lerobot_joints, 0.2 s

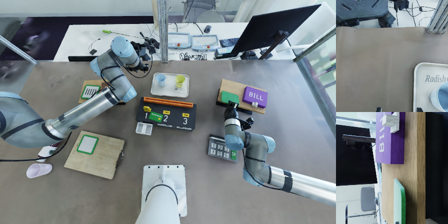R joints 19 -93 110 -75 36 191, 500 -439 139, 87 -32 -38, -35 13 -93, 7. L joints -49 -141 -75 -104 -103 -58, 723 148 194, 40 0 -91, -1 -100 0, 50. Camera 192 -36 802, 35 0 -94, -1 -100 -1
{"right_j1.pos": 19.4, "right_j2.pos": -92.5, "right_j3.pos": 109.5, "right_j4.pos": -74.6, "right_j5.pos": 35.9, "right_j6.pos": 190.7, "right_grip.pos": 8, "left_j1.pos": -48.7, "left_j2.pos": -141.2, "left_j3.pos": -74.7, "left_j4.pos": -103.5, "left_j5.pos": -102.7, "left_j6.pos": -57.6, "left_grip.pos": 57}

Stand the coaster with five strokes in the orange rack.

{"right_j1.pos": 19.4, "right_j2.pos": -92.9, "right_j3.pos": 110.5, "right_j4.pos": -75.1, "right_j5.pos": 36.0, "right_j6.pos": 190.7, "right_grip.pos": 0, "left_j1.pos": -51.7, "left_j2.pos": -126.9, "left_j3.pos": -85.3, "left_j4.pos": -109.3, "left_j5.pos": -100.6, "left_j6.pos": -56.7, "left_grip.pos": 57}
